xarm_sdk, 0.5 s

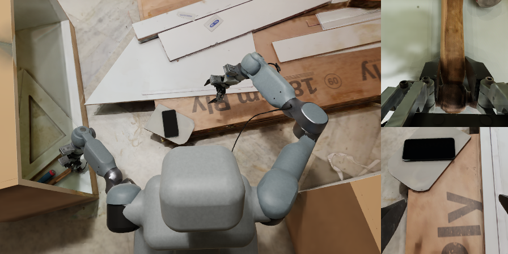R 551 -78 195, -9 63 -77, 99 15 1, 101. L 229 669 -15, -38 49 -79, 79 62 0, 27. Camera -16 22 1367, 32 -1 -95, -3 -100 0
right.set_servo_cartesian([550.5, -77.7, 195.4, 179.5, -39.8, 99.1])
right.set_gripper_position(845)
left.set_servo_cartesian([228.8, 668.7, -14.7, 180.0, -38.0, 128.1])
left.set_gripper_position(230)

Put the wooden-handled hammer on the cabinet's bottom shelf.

right.set_servo_cartesian([550.3, -77.7, 195.2, 179.5, -39.7, 99.1])
right.set_gripper_position(847)
left.set_servo_cartesian([232.1, 670.2, 3.3, 180.3, -38.3, 126.2])
left.set_gripper_position(423)
